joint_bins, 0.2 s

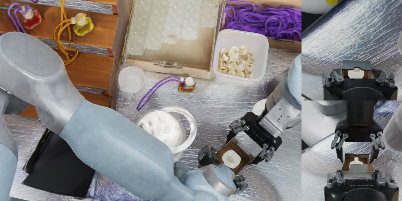R joints 14 41 -74 97 3 14 -66, 309 -148 46, -34 23 -91, 55 84 0, 63. L joints -2 -80 84 -108 69 -4 71, 285 -132 17, 38 -25 -89, 55 83 0, 76. Camera 128 14 1008, 26 5 -96, 20 -98 0

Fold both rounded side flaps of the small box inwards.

127 130 129 119 136 138 125 150 128 128 128 128 128 128 128 188
